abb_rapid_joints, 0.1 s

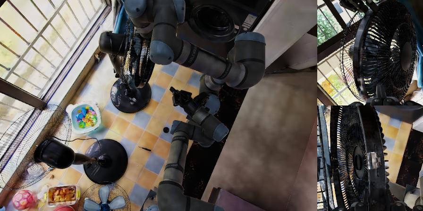R joints -70 -81 -70 -127 78 91, 383 -389 1081, -7 -24 -97, -94 -31 14, 26. L joints -169 -107 -109 18 148 16, 210 -251 976, 93 -33 -16, -37 -78 -51, 0. Camera 113 80 1929, 12 -23 -97, -89 -46 0
T_ROB_R: MoveAbsJ [-70.1,-81.3,-70.4,-126.9,78.5,91.0], vmax, fine, tool0;
T_ROB_R: g_MoveTo 26.4;
T_ROB_L: MoveAbsJ [-168.6,-107.2,-108.7,17.8,148.0,15.5], vmax, fine, tool0;
T_ROB_L: g_MoveTo 0.0;

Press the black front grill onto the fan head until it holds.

T_ROB_R: MoveAbsJ [-70.1,-81.6,-70.1,-127.0,78.6,91.1], vmax, fine, tool0;
T_ROB_R: g_MoveTo 0.2;
